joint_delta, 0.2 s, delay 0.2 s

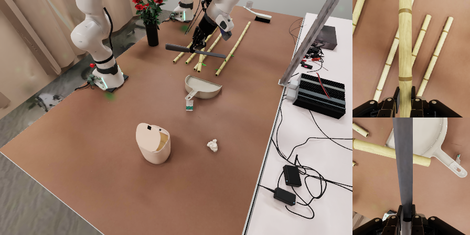R joints 12 18 7 -91 -2 80 -17, 485 -363 288, -44 -16 -88, 57 -81 -14, 17. L joints -28 8 -19 -113 -8 118 27, 375 97 246, -15 -10 -98, -92 -35 18, 21. Camera 817 -1084 770, -32 52 -79, 87 49 -3

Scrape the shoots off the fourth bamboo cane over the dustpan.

R536511525517526494559484 L467439484410636600385480
